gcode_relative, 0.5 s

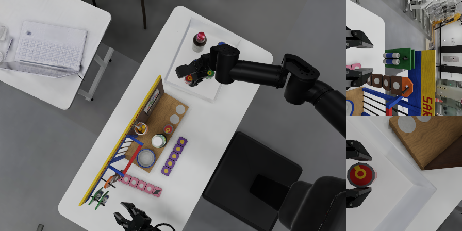R 588 -286 40, 22 26 -94, 76 -65 0, 52. L 563 341 225, 89 -3 -45, -3 -100 1, 40. Camera 523 4 1151, 4 -8 -100, -88 -48 0

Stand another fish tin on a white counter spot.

T1 G91 G1 X0.6 Y0.2 Z-5.2 A-0.3 B0.0 C0.1 S23.7
T2 G91 G1 X0.0 Y0.0 Z0.0 A0.0 B0.0 C0.0 S41.0
